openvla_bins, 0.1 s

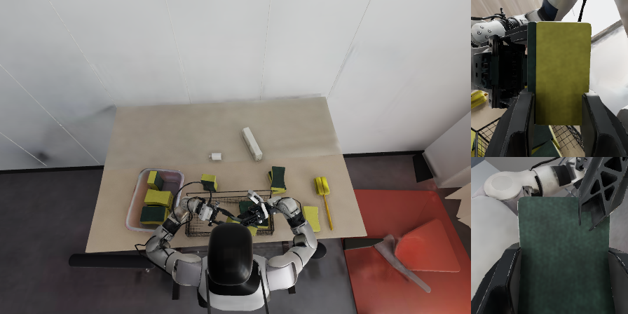R 10 242 923, -88 39 -27, -31 -4 95, 50. L -15 237 932, 93 34 -14, -36 93 -8, 27. Camera 1110, -2 -50 -86

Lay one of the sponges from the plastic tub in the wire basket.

129 128 129 130 129 128 117 128 128 129 128 128 128 28
